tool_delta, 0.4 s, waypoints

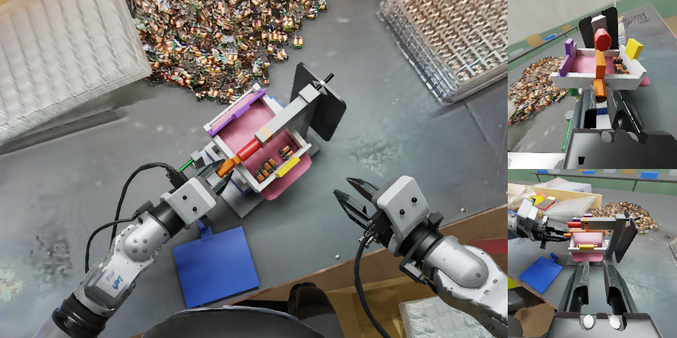R 125 539 131, -62 40 67, 73 0 68, 19. L -47 611 180, 66 24 71, 64 31 -70, 16. Camera 718, 0 96 28, 100 0 0

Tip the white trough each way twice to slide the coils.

R500500500500500500501 L504523498486500446484
